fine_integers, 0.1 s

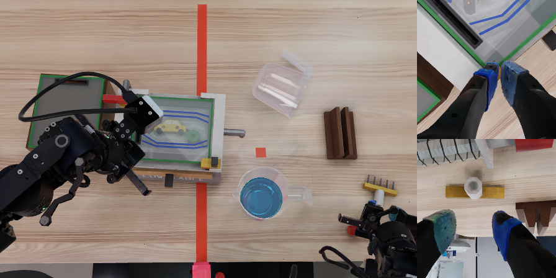R 175 -325 46, 60 -17 -78, 28 96 0, 28. L 252 106 145, 23 -25 -94, -75 -66 0, 4. Camera 44 -13 896, 29 0 -96, -1 -100 0
17534,-32481,4603,3427,24521,-1237,2847,25170,10618,14513,27024,-12192,4788,387

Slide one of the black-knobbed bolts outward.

17543,-32461,4601,3425,24519,-1229,2934,24950,11171,14075,26923,-12253,4699,344
